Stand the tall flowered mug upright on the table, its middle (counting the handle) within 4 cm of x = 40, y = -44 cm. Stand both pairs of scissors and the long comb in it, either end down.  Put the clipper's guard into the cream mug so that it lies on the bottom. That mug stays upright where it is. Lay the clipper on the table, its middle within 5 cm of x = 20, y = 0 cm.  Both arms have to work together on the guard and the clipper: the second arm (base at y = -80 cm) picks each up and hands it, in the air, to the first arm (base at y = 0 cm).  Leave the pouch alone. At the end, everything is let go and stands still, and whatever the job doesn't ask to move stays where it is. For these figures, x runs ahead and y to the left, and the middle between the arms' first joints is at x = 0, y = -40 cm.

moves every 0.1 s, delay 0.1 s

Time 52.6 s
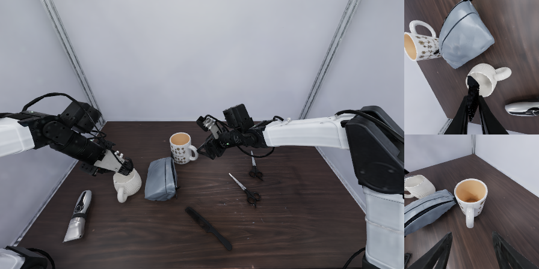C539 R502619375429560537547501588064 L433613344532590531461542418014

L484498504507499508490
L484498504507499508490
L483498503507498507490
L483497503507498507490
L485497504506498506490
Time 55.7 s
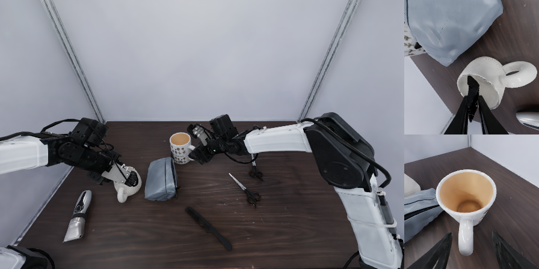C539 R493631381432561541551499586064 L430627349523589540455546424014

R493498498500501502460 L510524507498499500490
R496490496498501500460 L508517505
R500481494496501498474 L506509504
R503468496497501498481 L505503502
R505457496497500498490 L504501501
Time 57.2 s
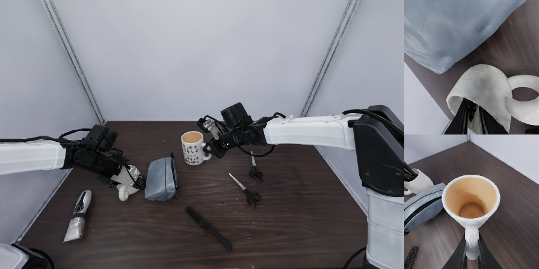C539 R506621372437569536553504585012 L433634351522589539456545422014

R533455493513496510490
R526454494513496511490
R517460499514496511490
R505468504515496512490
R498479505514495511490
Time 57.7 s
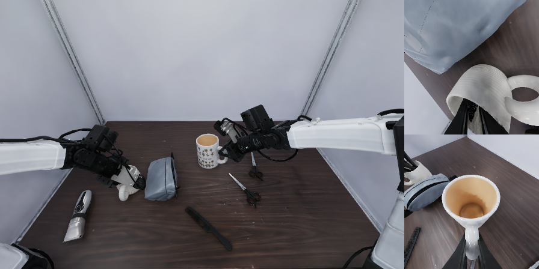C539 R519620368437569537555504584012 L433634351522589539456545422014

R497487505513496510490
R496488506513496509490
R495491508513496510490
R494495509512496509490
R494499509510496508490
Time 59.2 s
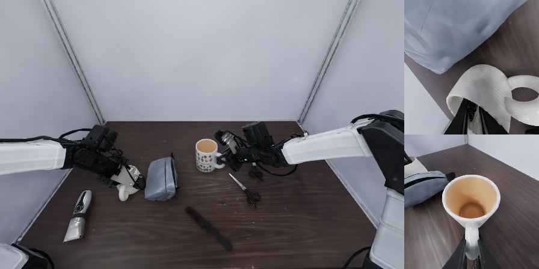C539 R518630369432560542553500585012 L433634351522589539456545422014

R505507496
R505507496
R506507495
R506507496
R506507496
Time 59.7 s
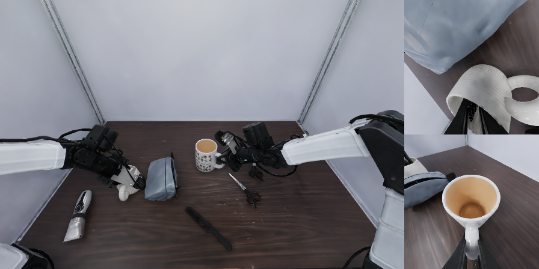C539 R518630369431559542553500585012 L433634351522589539456545422014

R505506496
R504506496
R504506496
R503506496
R503506497498500498490
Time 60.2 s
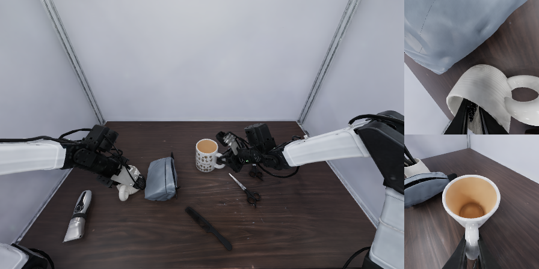C539 R518630369429557542551500586012 L433634351522589539456545422014

R503506497498501498490
R503506497498501498490
R503505497498501498490
R503505497498501498490
R503505497498501498490
R503505497498501498490
R503505497498501498490
R503505497498501498490
R503505497498501498490
R502505497498501498490
R502505497498500498490
R501505498
R502505498
R501504498498500498527 L500500500500500500514
R501503499498500499527 L500500500500500500509
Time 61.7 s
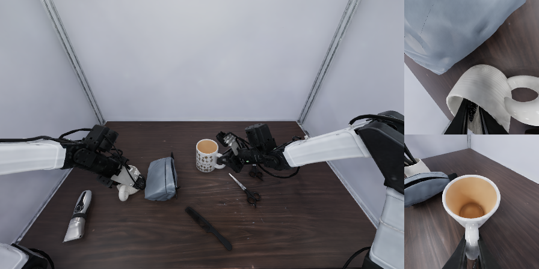C539 R519631368429557542551500586013 L433634351522589539455545422014

R501502500499500499524 L500500500500500500508
R493487508505500504500 L497502499
R489480512508499506500 L497502499
R489480513508499506500 L497502499
R490480513508500506500 L497502499
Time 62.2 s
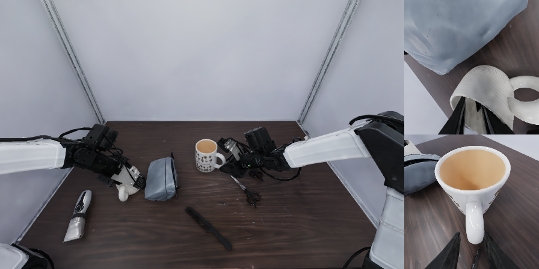C539 R522636365435566537552503585037 L433633351524589539455545423023

R500475505506499505500 L497502499
R511471495503499503500 L497502499
R522469484498503500500 L497502499
R532469474494506497500 L497502499
R532480471491507496500 L497502499
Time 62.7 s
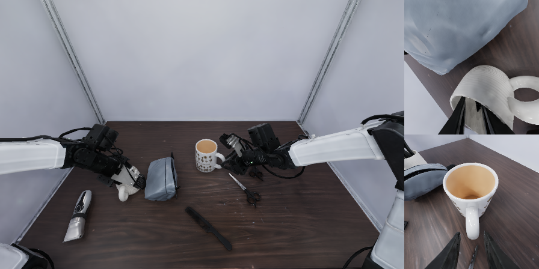C539 R524629364433563540553502585037 L433633351524589539455545423023

R532500468486511492511 L496492495497499502500
R532516467482516488511 L495482491495499503500
R534524461480518485513 L498468496496495500500
R535522457480519484507 L501456504500490496500
R537518452482518484511 L504458507501483492500
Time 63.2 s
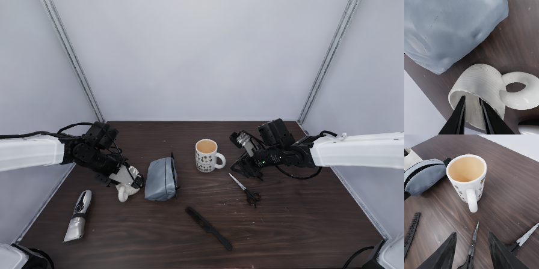C539 R533626356445573540564507577052 L432631349521592534456540420023

R540516452483519483508 L505466505501478489500
R534515463487515486505 L504478502500481491500
R536514464488515485508 L505481501499479490500
R539514462489515484508 L505480503500477489500
R534512466491512486505 L505479505501480490500
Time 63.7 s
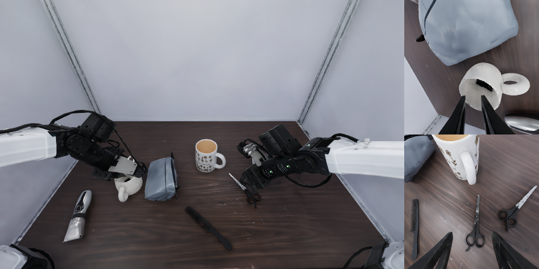C539 R541628343462585536576507564065 L433625348521591534475539411023

R530506468493510489506 L506476505502478488500
R525503472495508491506 L506476505502476487500
R521504476496506492500 L507474504501473485500
R517505482497504493500 L507474504500471485500
R514507488497503495500 L507475503500470484500
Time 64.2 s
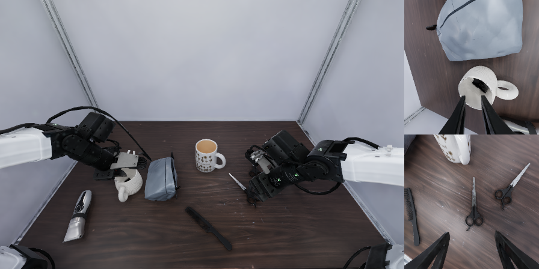C539 R547627335473590535582503558073 L434622347522591536503536407023

R512508491497503495500 L507475504499470484500
R511507491498502496500 L507474504500470483500
R510507491498502496500 L506473504500470483500
R509506492498501497500 L507473503500470483500
R505502495 L507473503500470483500
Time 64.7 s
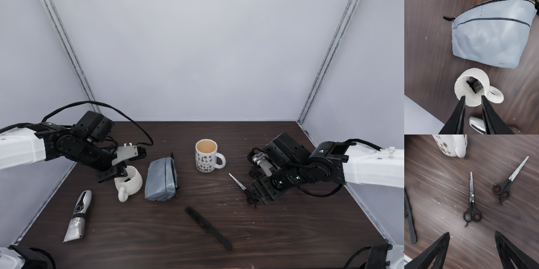C539 R550628333476591534583501556073 L435619344523590537538527411023

R502500498 L507473503500470483500
L507473504500470483500
L506473504500470482500
L506472504500470482500
L506473503500470482500
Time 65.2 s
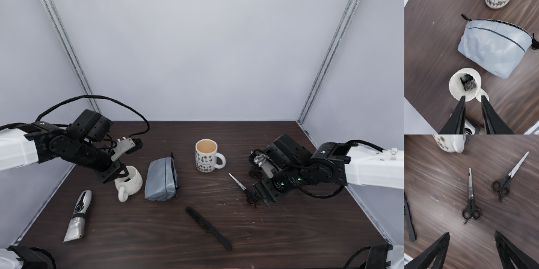C539 R551629332478592533583500555073 L436616342524589539567514427023

L507473503500471482500
L507473503500471482500
L506473503500471482500
L505472503500471482500
L505472503500471482500
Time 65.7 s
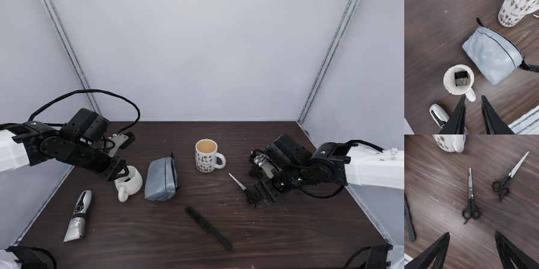C539 R551629332478592533583500555073 L438613339525588540588497452023

L505473503500471481500
L505473503499472482500
L504476505501478486500
L504476505501479486500
L504477504501479486500
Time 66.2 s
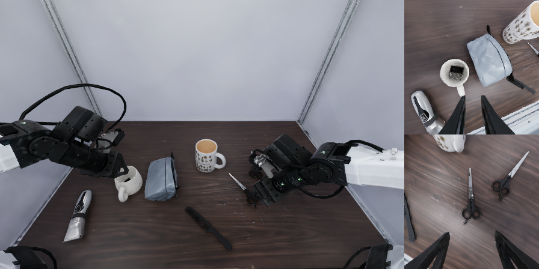C539 R551629332478592533583500555073 L439610337526587542596481480023

L504477504503482487500
L505475505504485488500
L505475505505487489500
L504478506505490492500
L504480507505493494500
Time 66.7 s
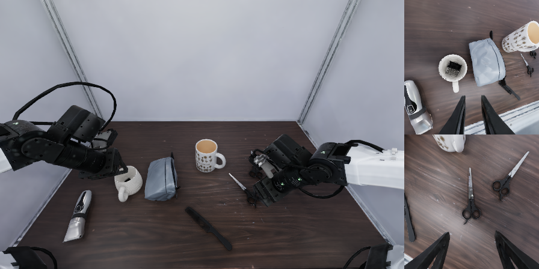C539 R551629332478592533583500555073 L439608335527586543596471497023

L503481508506495496500
L503481509506496496500
L503481509507497496500
L503481510507497496500
L503483509506498497500
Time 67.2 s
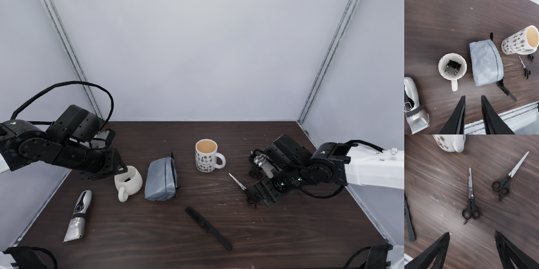C539 R551629332478592533583500555073 L439607335527585544595469501023

L503487507505499498500
L503493505503500499500
L502498503
L501499502
hold
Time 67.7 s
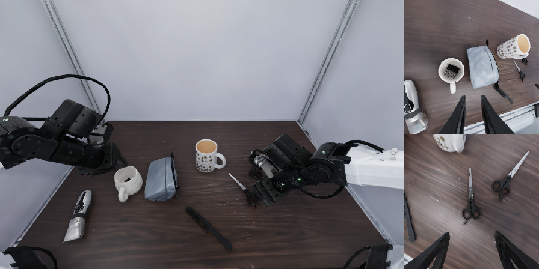C539 R551629332478592533583500555073 L440603337528583548594467501023

hold
hold
hold
R492510509503499503500
R484520517506498505500
R483522518506497505500
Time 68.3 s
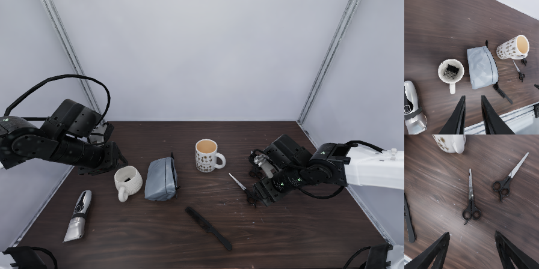C539 R550630333476591534583501556073 L440603337529582549594467501023

R486531516504497503500
R489534514503498502500
R492532512502498501500
R499533505499499498500
R503530501498499497500
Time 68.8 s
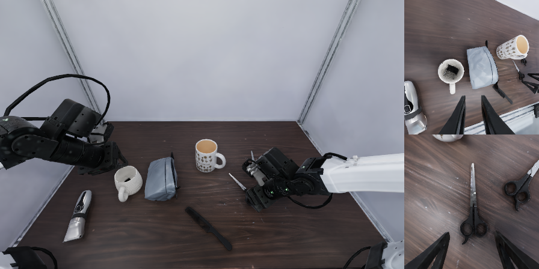C539 R547643335475590535582501557073 L440603337529582549594467501023

R503521500
R503514501
R502508502
R503508501
R504508500498499498494
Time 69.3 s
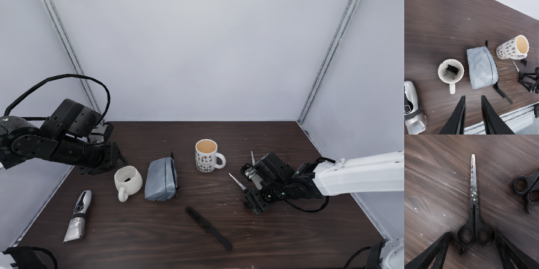C539 R547647335475591534582501557073 L440603337529582549594467501023

R504508499498499498494
R504508499498499498488
R504508497498499498488
R504508497498500498488
R505508496497500497488
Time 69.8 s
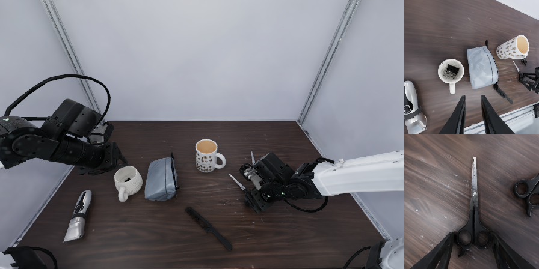C539 R546647336474590535581500559058 L440603337529583549594467501023

R506508495497501497488
R506507495497501497488
R506508495497501497494
R506507495497501497494
R513495488493501494494
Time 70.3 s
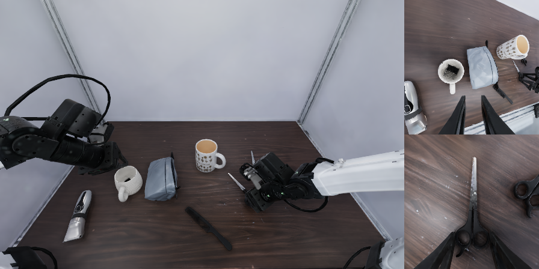C539 R546647336474590535581501559054 L440603337529583549594467500023

R519482480489501491504
R514463475485507496500
R506445473483512503500
R495439478483518511500
R489442481483521515500
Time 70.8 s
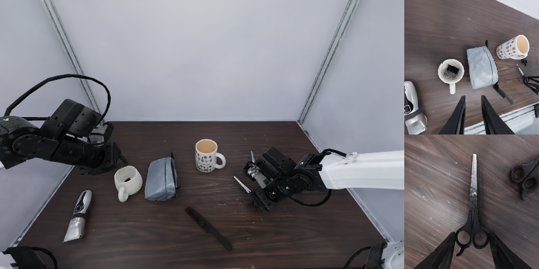C539 R549640330479595524583505555054 L440603337529583549594467500023

R489450480482522515500
R490455479480523515500
R488453482480523516500
R485450486481524517500
R483448492482524517500
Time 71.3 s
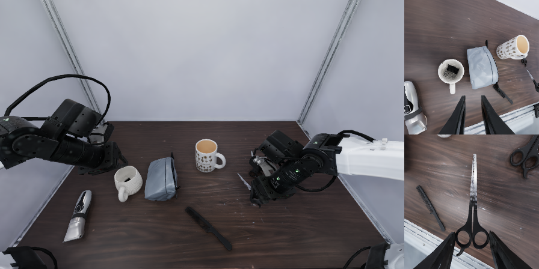C539 R545627324469595510591527532054 L440603337529583549594467500023

R481448494481524517500
R479448498481523517500
R477449501480523517500
R475452504479523516500
R473454507478523516500
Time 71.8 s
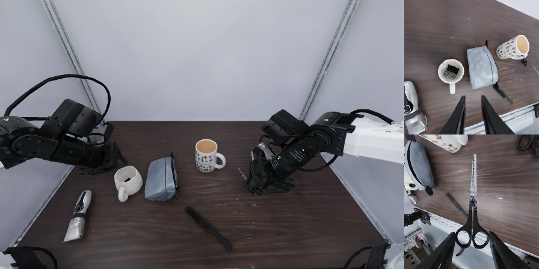C539 R537612323454589501589546501054 L440603337529583549594467500023

R470454511479522516500
R468452515479522516500
R466451519479522516500
R465450522478522516500
R464450525478522516500
